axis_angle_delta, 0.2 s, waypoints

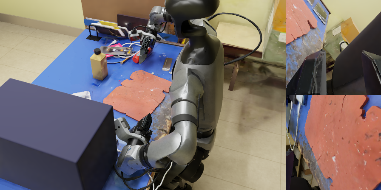R 250 -175 78, 4 88 -47, 24 -46 -85, 79. L 107 150 91, 6 -100 2, -57 -2 82, 28. Camera -111 747 783, 26 -68 -68, -93 -36 0

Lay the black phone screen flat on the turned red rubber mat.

right position: 0.0 0.2 0.8; rotation: -0.41 -0.59 0.70 34.6; gripper: 8.0
left position: 0.0 0.0 0.0; rotation: -0.13 0.45 -0.88 0.4; gripper: 2.8
